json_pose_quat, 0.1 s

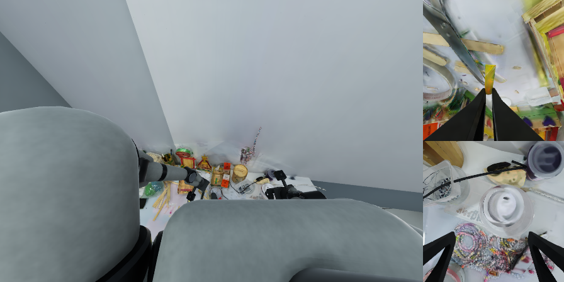R 304 -278 145, 44 8 -89, 17 -98 0, 89. L 394 112 36, 25 -17 -95, 54 84 -1, 7. Base. Camera 65 59 788, 69 0 -72, 0 -100 0
{"right": {"position": [0.304, -0.278, 0.145], "rotation": [0.020, -0.969, -0.085, -0.230], "gripper": 0.089}, "left": {"position": [0.394, 0.112, 0.036], "rotation": [0.148, 0.276, 0.949, -0.049], "gripper": 0.007}, "base": [0.000, 0.000, 0.000]}

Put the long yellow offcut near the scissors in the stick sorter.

{"left": {"position": [0.392, 0.095, 0.063], "rotation": [0.133, 0.239, 0.961, -0.040], "gripper": 0.004}}
